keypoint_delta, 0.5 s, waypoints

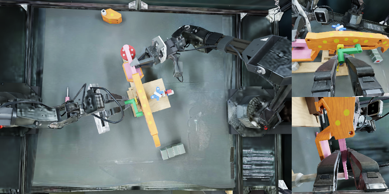R 0 680 143, -84 -3 -54, -6 -99 14, 13. L -22 670 18, 92 35 19, 26 -16 -95, 12. Camera 846, 6 100 5, 100 -6 0

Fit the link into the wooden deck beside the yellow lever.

R500500500500487501501513498 L503497490491511527497501505
